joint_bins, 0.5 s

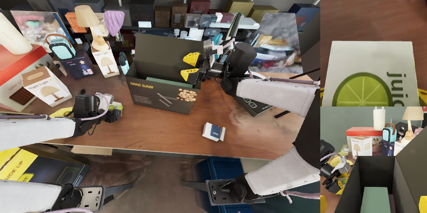R joints 4 104 66 36 -71 -2, 429 -125 280, 25 97 0, 97 -25 1, 80. L joints -9 95 35 16 6 5, 379 235 32, 68 -21 -71, -29 -96 0, 66. Camera 52 -4 562, 55 -4 -84, -4 -100 2

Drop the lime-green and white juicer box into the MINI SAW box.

128 121 135 113 129 126 220 128 128 128 128 128 128 166
